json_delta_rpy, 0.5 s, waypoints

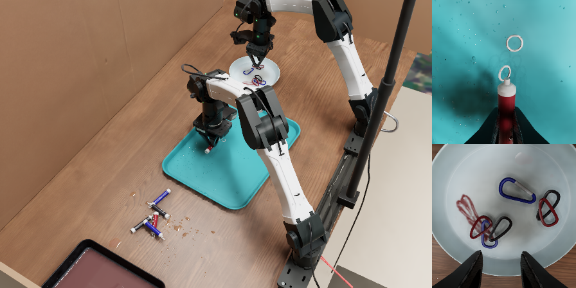R 422 -347 80, -1 0 -100, 6 -100 0, 34. L 394 29 37, -2 3 -100, -100 6 2, 12. Camera -74 849 1120, 32 -57 -76, -87 -49 0

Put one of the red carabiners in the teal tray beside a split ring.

{"right": {"position": {"x": -1.5, "y": -5.4, "z": -1.0}, "rotation": {"roll": 0.4, "pitch": 0.0, "yaw": 0.4}, "grip": 0.37}, "left": {"position": {"x": 0.3, "y": -2.8, "z": 4.0}, "rotation": {"roll": -0.9, "pitch": -0.5, "yaw": -1.2}, "grip": 0.05}}
